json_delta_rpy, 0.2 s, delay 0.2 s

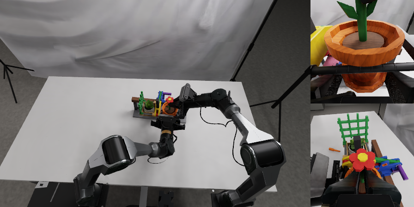R 368 -37 247, 21 82 -53, 97 -23 3, 9. L 365 -32 140, 95 -8 -31, -8 -100 1, 69. Camera -98 10 910, 57 4 -82, 6 -100 0

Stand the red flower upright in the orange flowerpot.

{"right": {"position": {"x": 0.0, "y": 0.1, "z": 0.6}, "grip": 0.00}, "left": {"position": {"x": 0.1, "y": 0.0, "z": -4.6}, "rotation": {"roll": 0.0, "pitch": 0.2, "yaw": 0.1}, "grip": 0.59}}
